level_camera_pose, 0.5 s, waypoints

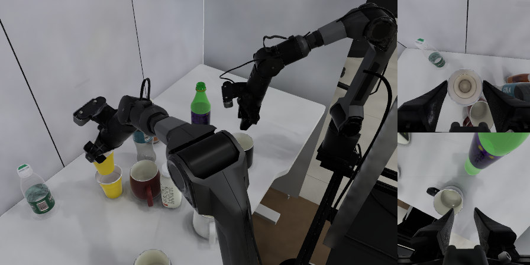R 134 613 734, -17 98 9, -4 -10 99, 42. L -248 563 570, -56 77 29, 46 0 89, 73. Camera 754, 0 67 74, 100 0 0
R533653434483598509496490599042 L438641393444577529546500589073

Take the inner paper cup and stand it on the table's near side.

R533652433481598506492493599042 L463632397467580550586504550071
